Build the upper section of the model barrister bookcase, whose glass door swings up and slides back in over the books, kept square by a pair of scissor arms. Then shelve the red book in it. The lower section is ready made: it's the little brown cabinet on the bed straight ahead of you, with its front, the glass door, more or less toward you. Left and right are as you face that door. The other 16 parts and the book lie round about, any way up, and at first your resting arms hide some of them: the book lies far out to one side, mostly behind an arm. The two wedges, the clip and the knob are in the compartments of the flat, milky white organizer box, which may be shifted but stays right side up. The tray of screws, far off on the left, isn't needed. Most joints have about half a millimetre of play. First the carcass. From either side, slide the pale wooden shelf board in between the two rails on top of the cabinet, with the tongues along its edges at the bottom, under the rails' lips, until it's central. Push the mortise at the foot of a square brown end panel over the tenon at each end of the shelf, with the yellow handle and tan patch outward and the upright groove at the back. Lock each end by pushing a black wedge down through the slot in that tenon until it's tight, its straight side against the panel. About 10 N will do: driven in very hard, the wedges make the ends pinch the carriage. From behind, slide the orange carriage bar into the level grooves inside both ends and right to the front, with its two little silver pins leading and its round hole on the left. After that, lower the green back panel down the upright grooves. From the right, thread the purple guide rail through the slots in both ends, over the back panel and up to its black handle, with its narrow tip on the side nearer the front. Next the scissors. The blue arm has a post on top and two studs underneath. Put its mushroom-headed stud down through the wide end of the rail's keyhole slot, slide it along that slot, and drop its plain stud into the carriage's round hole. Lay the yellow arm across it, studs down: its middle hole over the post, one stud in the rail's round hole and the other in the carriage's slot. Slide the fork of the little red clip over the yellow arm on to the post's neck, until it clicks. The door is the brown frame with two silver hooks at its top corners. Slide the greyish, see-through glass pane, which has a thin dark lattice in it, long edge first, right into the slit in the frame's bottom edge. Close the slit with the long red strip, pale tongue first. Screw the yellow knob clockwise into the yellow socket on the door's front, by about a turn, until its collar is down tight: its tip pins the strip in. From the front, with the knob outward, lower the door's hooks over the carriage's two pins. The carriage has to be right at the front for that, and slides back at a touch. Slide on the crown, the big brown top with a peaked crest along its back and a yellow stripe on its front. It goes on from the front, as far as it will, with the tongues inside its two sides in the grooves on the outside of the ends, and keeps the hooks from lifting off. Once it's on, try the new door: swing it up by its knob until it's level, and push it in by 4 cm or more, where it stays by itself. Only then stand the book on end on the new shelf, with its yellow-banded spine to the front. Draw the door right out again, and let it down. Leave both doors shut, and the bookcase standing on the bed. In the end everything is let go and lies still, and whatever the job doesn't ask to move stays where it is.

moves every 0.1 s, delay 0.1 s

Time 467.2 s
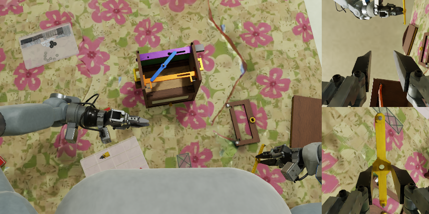C576 R584763271432573500440444557026e644626231 L492742298600501491498599488029e393658274

R464484512505496511490
R463485511505495512490
R463484511505495512490
R467486512504496511490e498516504
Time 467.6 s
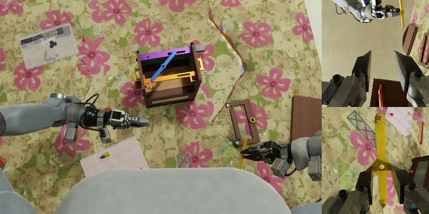C576 R570757274421561498446432549026e644630234 L492742298600501491498599488029e393658274

R467485512504496511490e497517504
R466486511505496511490
R466487509505496511490
R466486510504496511490
